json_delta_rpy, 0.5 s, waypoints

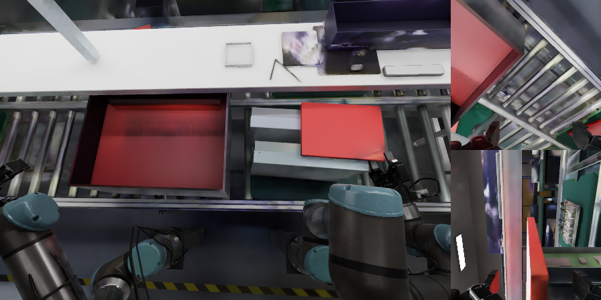R 360 -507 275, 97 24 0, 0 0 -100, 88. L 249 629 461, 39 34 -86, -66 75 0, 88. Camera 156 -27 1037, 28 7 -96, 2 -100 -7

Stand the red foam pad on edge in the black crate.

{"right": {"position": {"x": -0.5, "y": 0.0, "z": 0.1}, "rotation": {"roll": 0.2, "pitch": 0.0, "yaw": 0.0}, "grip": 0.54}, "left": {"position": {"x": 0.1, "y": 0.1, "z": 0.1}, "rotation": {"roll": 0.4, "pitch": -0.2, "yaw": 0.3}}}
